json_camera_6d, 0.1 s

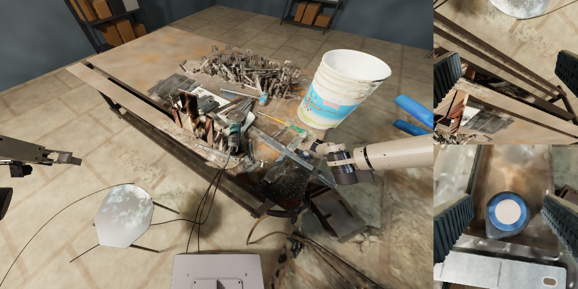R 467 35 755, 32 8 95, 83 46 -31, 59. L -460 55 451, -1 30 95, -100 1 -1, 76. Base. Head 0 56. Camera 697, 0 -56 -83
{"right": {"position": [0.467, 0.035, 0.755], "rotation": [0.458, -0.885, -0.080, 0.831, 0.458, -0.315], "gripper": 0.059}, "left": {"position": [-0.460, 0.055, 0.451], "rotation": [0.010, 0.953, -0.304, -1.000, 0.007, -0.011], "gripper": 0.076}, "base": [0.000, 0.000, 0.000], "head": [-0.001, 0.975]}

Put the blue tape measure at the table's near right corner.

{"right": {"position": [0.467, 0.040, 0.762], "rotation": [0.458, -0.885, -0.080, 0.831, 0.458, -0.315], "gripper": 0.059}, "left": {"position": [-0.460, 0.055, 0.451], "rotation": [0.010, 0.953, -0.304, -1.000, 0.007, -0.011], "gripper": 0.076}, "base": [0.000, 0.000, 0.000], "head": [0.000, 0.974]}
